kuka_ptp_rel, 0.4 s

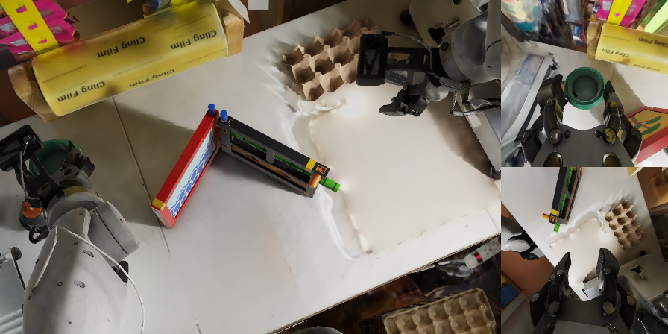R joints 74 -38 -57 -80 39 -46 75, 457 -339 276, 24 38 -90, 85 -52 1, 49. L joints 110 94 -104 -103 -108 22 12, 584 194 213, 79 20 -57, 25 -97 0, 69. Camera 200 2 1063, 28 -12 -95, -39 -92 0

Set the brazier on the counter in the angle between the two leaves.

R: PTP_REL {A1 0.96, A2 0.72, A3 -0.91, A4 0.62, A5 0.25, A6 -1.34, A7 0.17}
R: GRIP(50.0)
L: PTP_REL {A1 -1.73, A2 -0.19, A3 -0.31, A4 -1.68, A5 1.84, A6 -1.13, A7 -0.75}
L: GRIP(54.5)
